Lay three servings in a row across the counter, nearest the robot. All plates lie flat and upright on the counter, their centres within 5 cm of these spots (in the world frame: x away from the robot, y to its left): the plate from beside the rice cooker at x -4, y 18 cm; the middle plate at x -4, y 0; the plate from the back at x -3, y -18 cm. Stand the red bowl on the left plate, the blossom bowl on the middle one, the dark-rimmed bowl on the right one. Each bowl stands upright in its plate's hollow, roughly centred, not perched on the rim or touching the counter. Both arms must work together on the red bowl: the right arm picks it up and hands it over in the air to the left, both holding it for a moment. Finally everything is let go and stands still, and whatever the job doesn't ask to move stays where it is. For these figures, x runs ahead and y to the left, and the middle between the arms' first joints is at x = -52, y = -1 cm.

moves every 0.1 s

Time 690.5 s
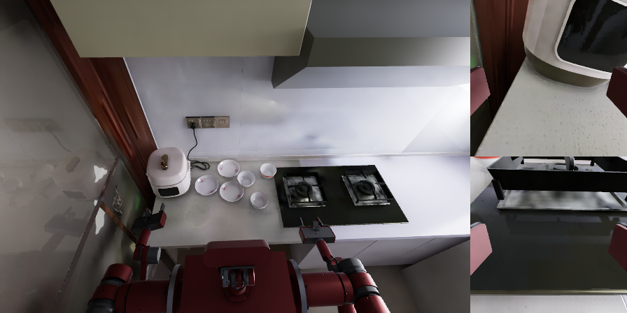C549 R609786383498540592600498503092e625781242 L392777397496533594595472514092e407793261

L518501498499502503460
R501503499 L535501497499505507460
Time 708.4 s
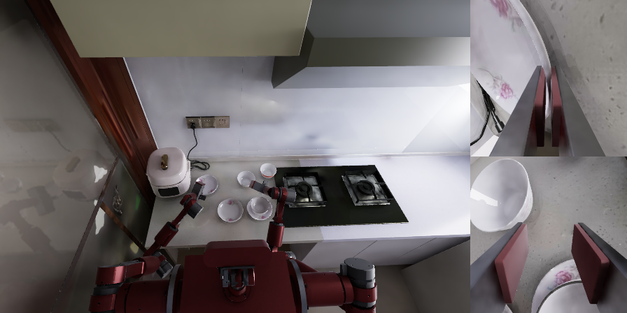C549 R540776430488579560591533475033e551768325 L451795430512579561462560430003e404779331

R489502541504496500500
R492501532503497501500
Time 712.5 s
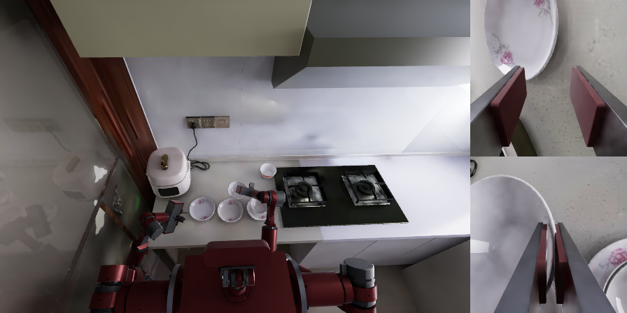C549 R519774419476577559594533494004e545769317 L435780387538582544472555421034e384784317

R466508444499492500496 L511482514485474485500e538495524
R475518458500493500496 L513482516485474485500e539493523
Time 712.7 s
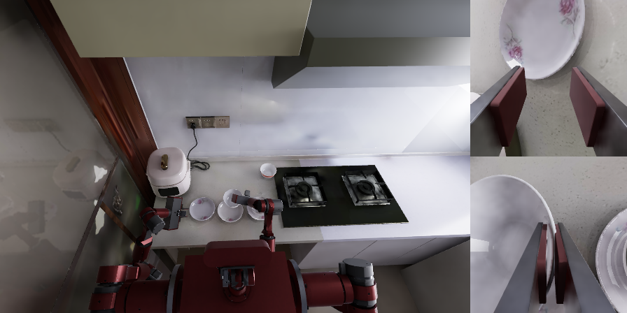C549 R512776408473577557594533499004e543771308 L437777390539582542495548412034e392783322

R484528473500494500496 L513483516485474485500
R494526487499496500496 L514483516485474484500
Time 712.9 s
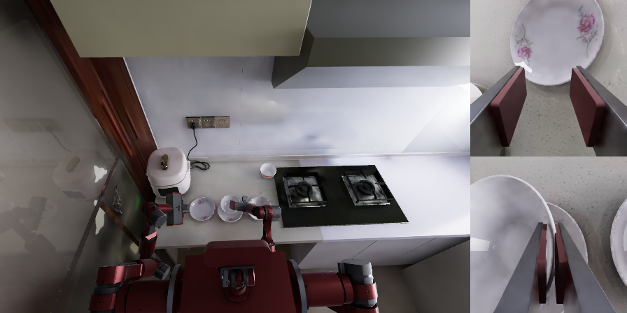C549 R510782403471578556594533503004e544773302 L440774394540582541518537409034e401781327

R498518496 L514483517485474484500
R500512500 L513483517485474485500
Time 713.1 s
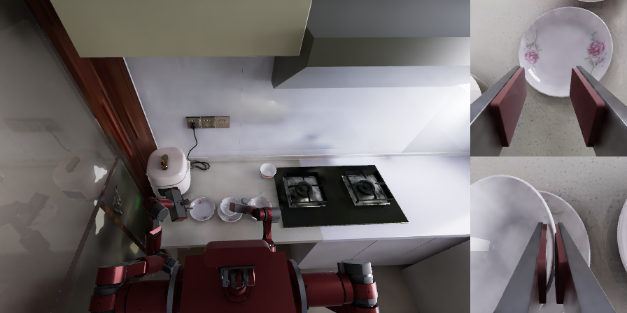C549 R509785403470578556594533504004e545774300 L442770397542581540540523411034e410779331

R500510500 L513483517485474485500
R500506499500500500518 L514482517485474485500
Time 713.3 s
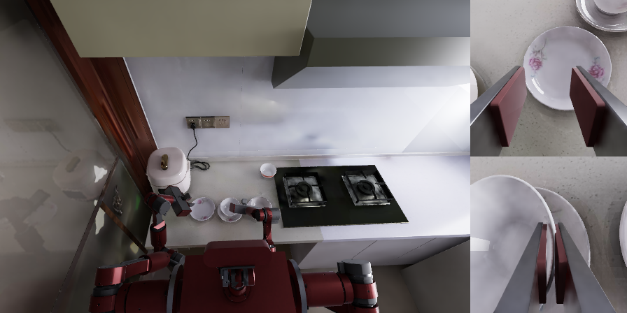C549 R509787403470578556594533504008e546775299 L445767401543581540559508419034e419775334

R500503499500500500518 L514482516485474485500
R500502500500500500509 L513484515486475485500
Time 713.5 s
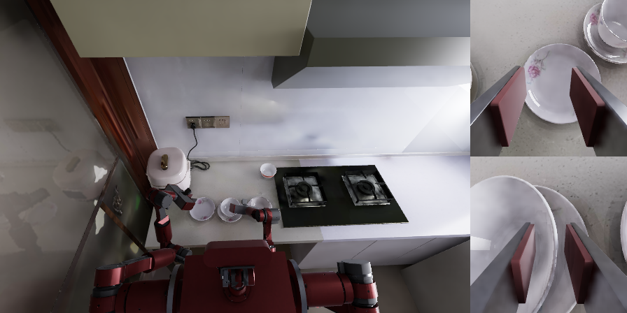C549 R510787403470578556594534504022e546775299 L447763405545580540573493433034e427771337

L512485514486477486500
L509488511489483490500
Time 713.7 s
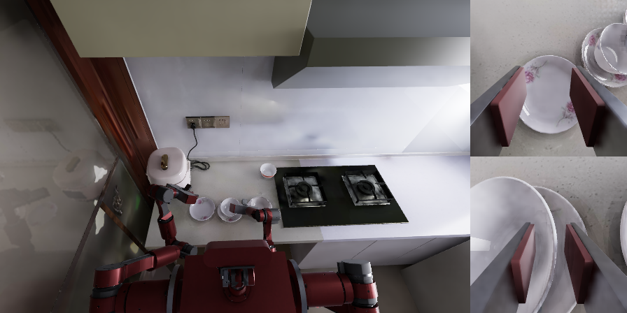C549 R510787403470577556594534504022e546775299 L449761407546580539582479446034e433767339

L507491509493487493500
L503496504497493496500
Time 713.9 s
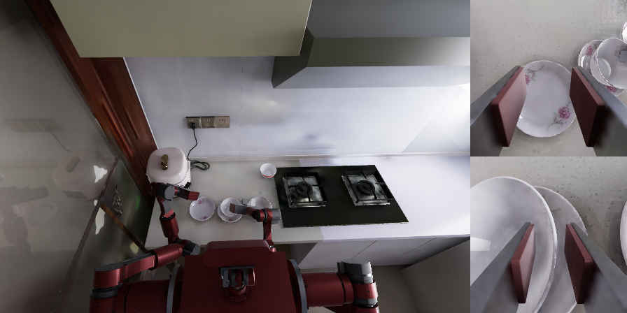C549 R510787403470577556594534504022e546775299 L450759409546579540585474454034e436765340

L501498501
hold
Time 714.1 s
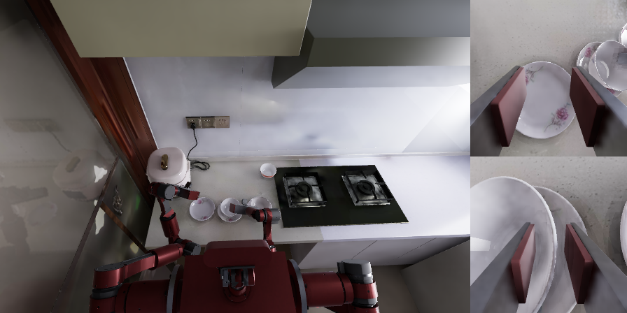C549 R510787403470577556594534504022e546775299 L451759409546579540585473455034e437765340

hold
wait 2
R504486491501498499512
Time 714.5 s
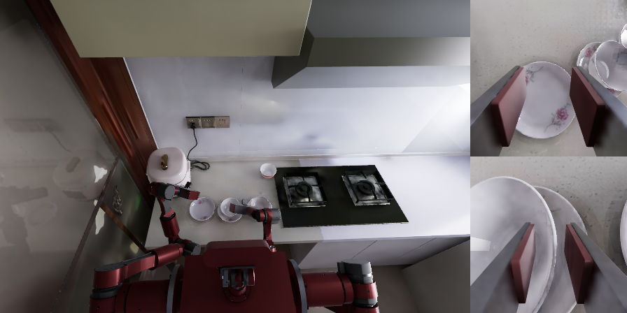C549 R510786402470577556594533504026e546775299 L451759409546579540585473455034e437765340

R509472481501497498512
R521469496503489492500
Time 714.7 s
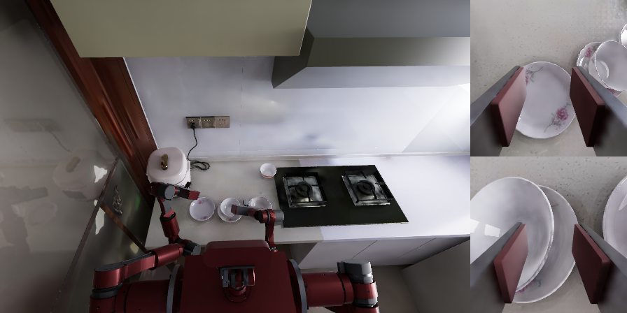C549 R513781399470578555595530510034e546775301 L451759409546579540585473455034e437765340

R531471514506482486500
R540485535507482485500
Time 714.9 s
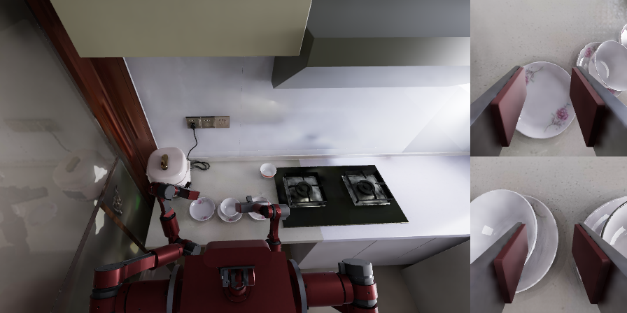C549 R519775403470578555595519525034e551776310 L451759409546579540585473455034e437765340

R542497549507483486500
R544501554506483487500
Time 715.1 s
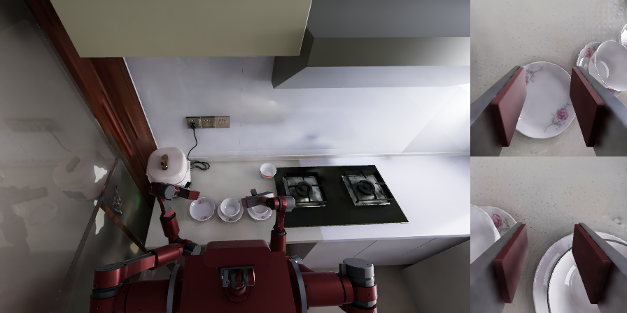C549 R528775414471578555592508538034e560776322 L451759409546579540585473455034e437765340

R544500554506483487500
R544501554506483486500
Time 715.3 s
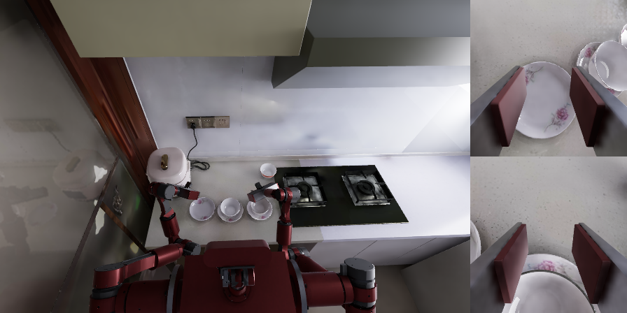C549 R536776425471578555586496550034e569775332 L451759409546579540585473455034e437765340

R544501554506483486500
R542500552505484487500
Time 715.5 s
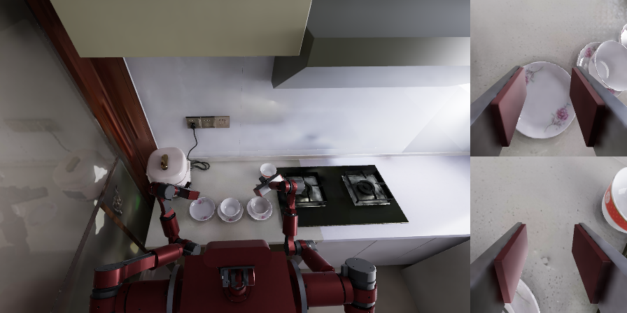C549 R544776437472579555578485561034e578772341 L451759409546579540585473455034e437765340

R540500549505485488500
R531500538504489491500
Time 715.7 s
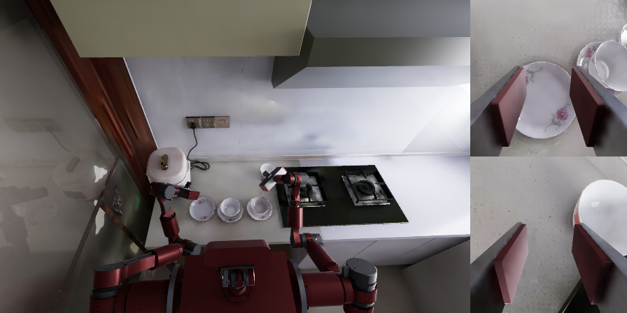C549 R552776447473579555570477567034e585769347 L451759409546579540585473455034e437765340

R523500528503492494500
R511499515502495497500
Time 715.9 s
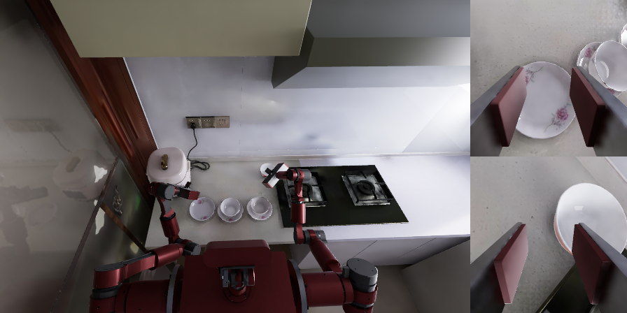C549 R555776452473579556566473571034e589767350 L451759409546579540585473455034e437765340

R504499505
hold
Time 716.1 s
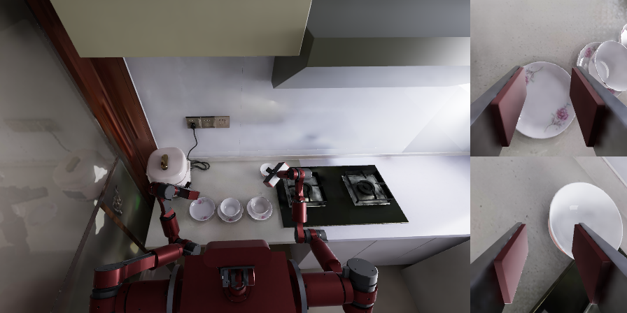C549 R556776452473578556565473571034e589766351 L451759409546579540585473455034e437765340

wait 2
R497513509
R494527519
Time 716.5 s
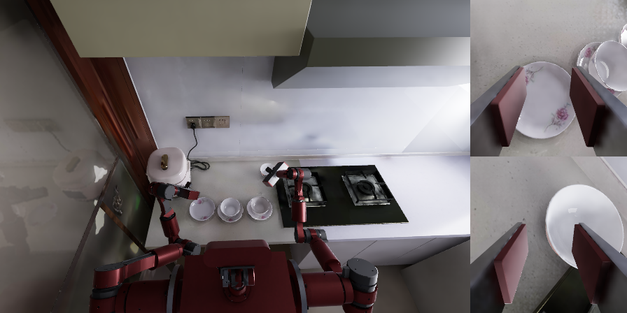C549 R555779456472578556565472571034e589766351 L451759409546579540585473455034e437765340

R493526519
R493521515
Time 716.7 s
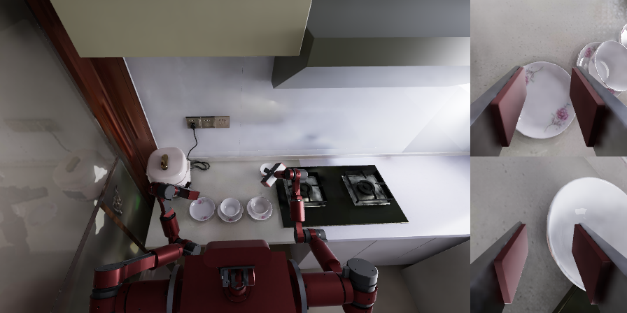C549 R553785459472578556565473571034e589766351 L451759409546579540585473455034e437765340

R495515511
R497512508
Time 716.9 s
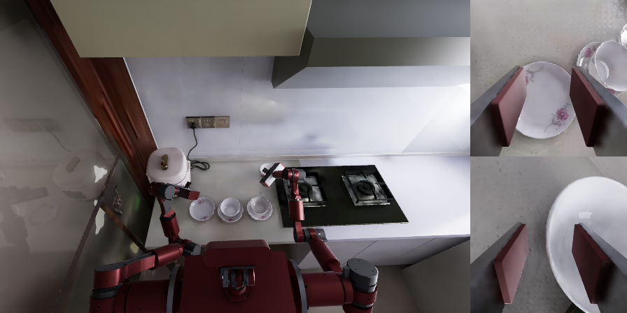C549 R552788461472578556565473571034e588766351 L451759409546579540585473455034e437765340

R498505504500500500466
R499501501500500500466
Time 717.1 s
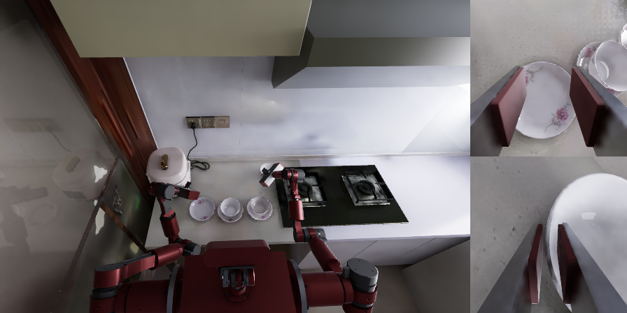C549 R552789462472578556565473571008e588766351 L451759409546579540585473455034e437765340

R500500500500500500489
R500500500500500500495
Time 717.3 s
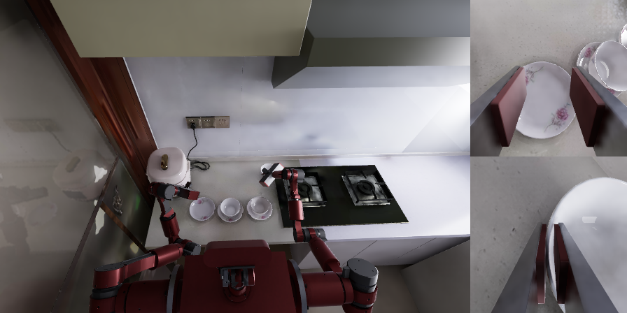C549 R552789462472578556565473571005e588766351 L451759409546579540585473455034e437765340

R500500500500500500495
R500500500500500500495
R500492500
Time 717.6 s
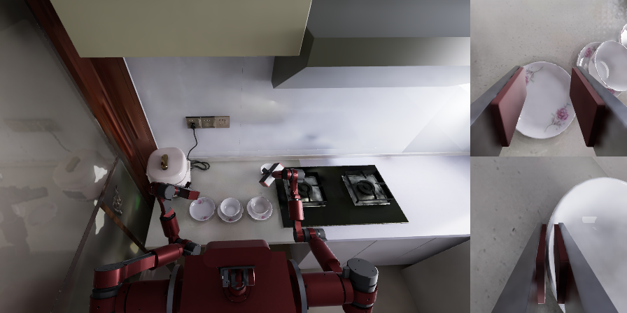C549 R552789461472579555565473571005e588765352 L451759409546579540585473455034e437765340

R500483500
R500472500
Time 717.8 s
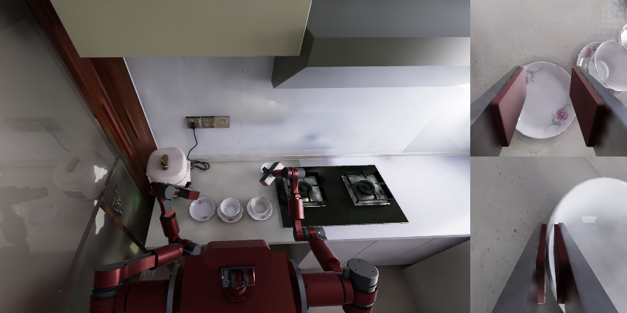C549 R552785461473579555565473571005e588764353 L451759409546579540585473455034e437765340

R500465500
R500466501
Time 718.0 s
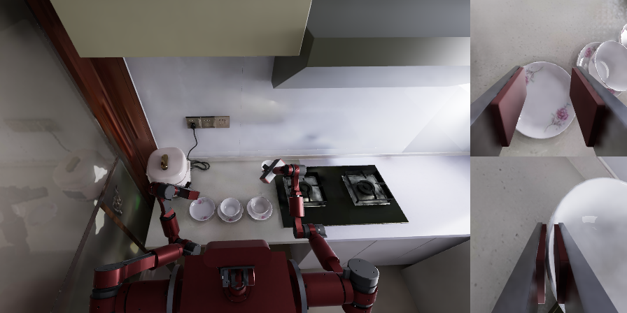C549 R552778461472579555565473571005e588761356 L451759409546579540585473455034e437765340

R500470501
R500483501
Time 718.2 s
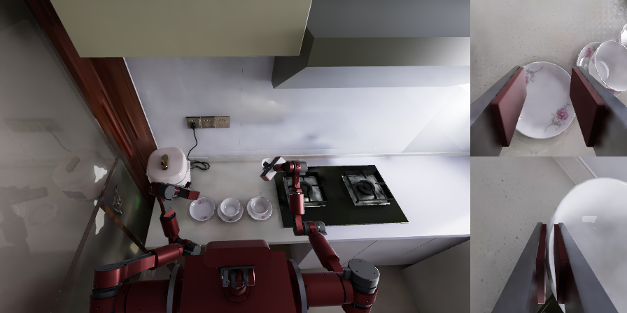C549 R552772461472579555565473571005e587759358 L451759409546579540585473455034e437765340

R500494501
R500499500
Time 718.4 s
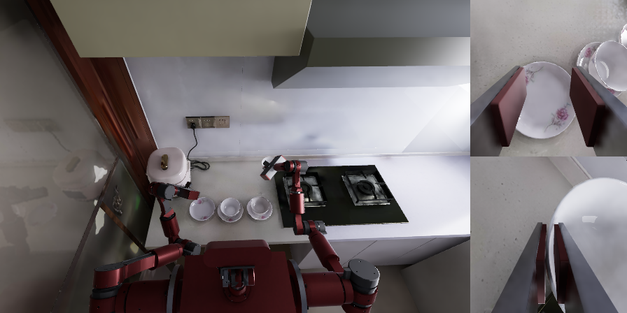C549 R552772461472579555565473571005e587759358 L451759409546579540585473455034e437765340

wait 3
R488498491500496500495 L516497502500504500500
R477497482500492499495 L533493505500508500500
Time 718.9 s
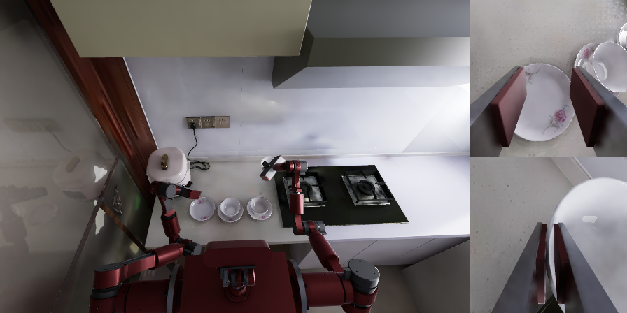C549 R549771459471579554562473573005e586759357 L454759410548579538584473452034e438763341

R464494472500487500495 L547488515500514500500
R456493466500484500495 L554485524500519500500
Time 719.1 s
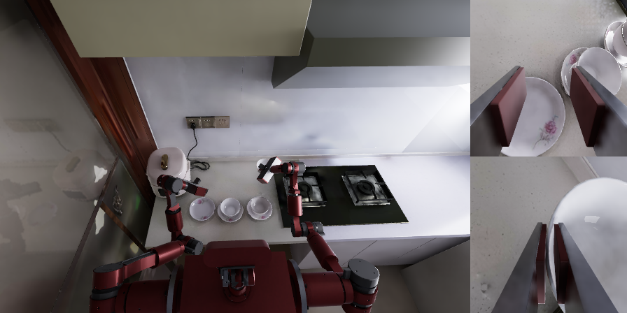C549 R541769452465579551554472579005e584760356 L465756414552579532577473443034e440759344

R452492463500482500495 L548483534500523500500
R451491462500482500495 L539483542500525500500
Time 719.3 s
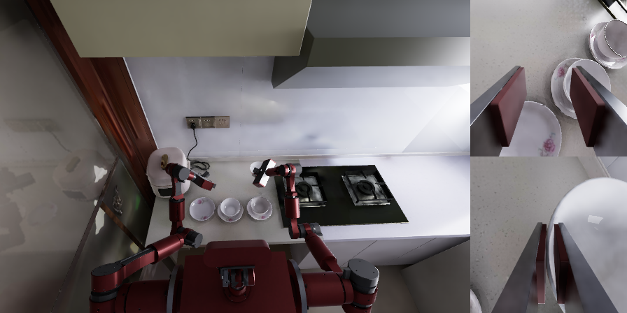C549 R531768444459579546543472586005e581761354 L475753422557580522565473429034e438751352

R450492461500482500495 L524485538500520500500
R450491461500481500495 L514488531500515500500
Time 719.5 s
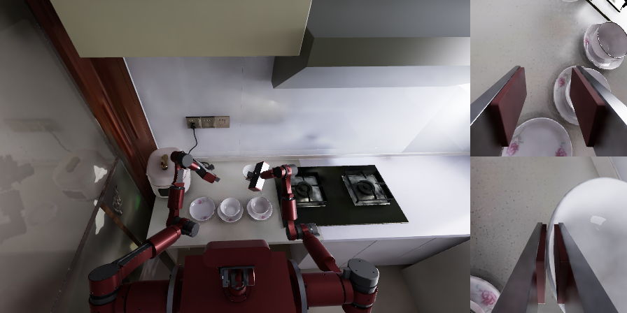C549 R521766435453579540531472591005e577761353 L479751430559580513555473421034e435742359

R451491462500481500495 L506494516500508500500
R451492462500482500495e475497494 L500496505
